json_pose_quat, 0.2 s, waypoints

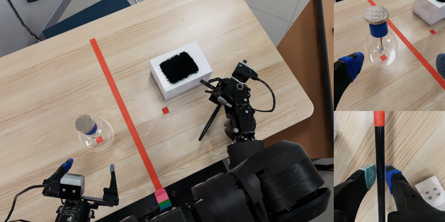R 240 -283 42, 22 -19 -96, -83 -55 -9, 11. L 200 120 164, 78 -50 -38, -54 -84 0, 93. Camera 43 -4 872, 27 -13 -95, -43 -90 0
{"right": {"position": [0.240, -0.283, 0.042], "rotation": [0.028, 0.868, -0.475, 0.144], "gripper": 0.011}, "left": {"position": [0.200, 0.120, 0.164], "rotation": [0.157, 0.797, -0.235, 0.534], "gripper": 0.093}}

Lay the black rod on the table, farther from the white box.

{"right": {"position": [0.248, -0.336, 0.034], "rotation": [0.065, 0.872, -0.469, 0.125], "gripper": 0.000}, "left": {"rotation": [0.158, 0.796, -0.237, 0.535]}}
